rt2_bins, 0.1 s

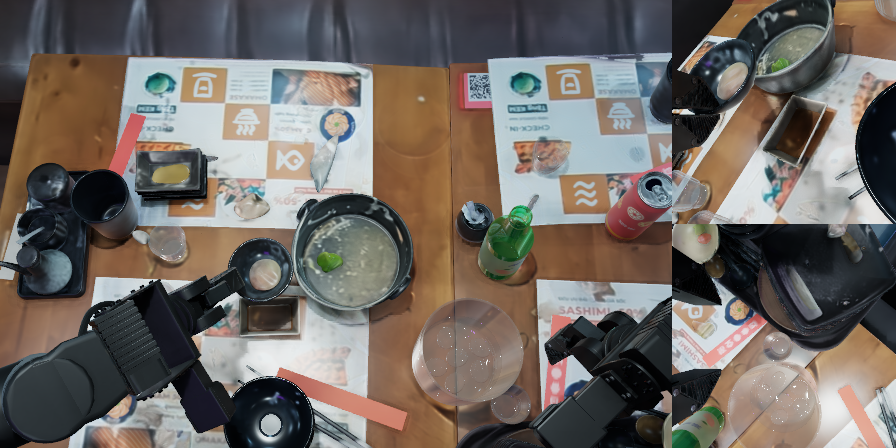R 267 -218 225, 0 -1 -100, 74 67 0, 59. L 392 194 133, 52 -26 -82, -29 84 -45, 6. Camera 144 51 1057, 34 1 -94, 2 -100 0

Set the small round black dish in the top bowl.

0 128 128 128 128 128 128 112 107 126 134 128 128 119 255
